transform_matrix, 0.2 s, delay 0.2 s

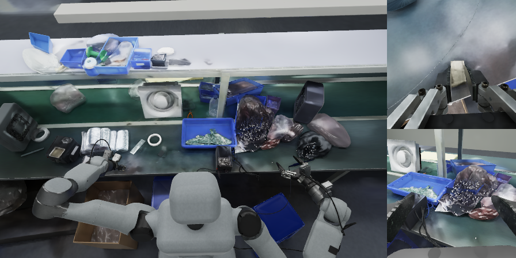R 294 -464 320, 90 34 -27, 35 -94 0, 100. L 411 474 16, 34 -10 -94, -30 -96 0, 19. Camera -163 -5 1275, 57 0 -82, -2 -100 -2
right matrix: 0.252 0.351 0.902 0.294 0.097 -0.936 0.338 -0.464 0.963 0.002 -0.270 0.320; gripper: 0.100
left matrix: 0.894 -0.295 0.336 0.411 -0.277 -0.955 -0.103 0.474 0.352 -0.001 -0.936 0.016; gripper: 0.019

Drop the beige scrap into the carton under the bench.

left matrix: 0.928 -0.146 0.343 0.364 -0.139 -0.989 -0.046 0.518 0.346 -0.005 -0.938 0.059; gripper: 0.007
